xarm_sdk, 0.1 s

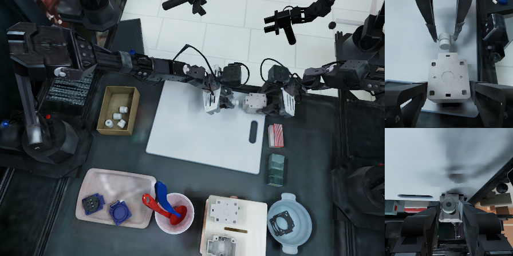R -218 47 53, -6 70 -71, -100 -8 1, 21. L -231 137 52, 5 -70 -72, -100 -6 -1, 53. Camera 153 -24 769, -34 -5 -94, -15 99 0
right.set_servo_cartesian([-217.6, 46.8, 53.0, 179.6, 44.7, -85.8])
right.set_gripper_position(290)
left.set_servo_cartesian([-230.6, 137.2, 51.6, -179.4, -44.2, -86.9])
left.set_gripper_position(732)

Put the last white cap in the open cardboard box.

right.set_servo_cartesian([-220.0, 44.2, 57.3, 179.3, 44.9, -85.6])
right.set_gripper_position(54)
left.set_gripper_position(549)
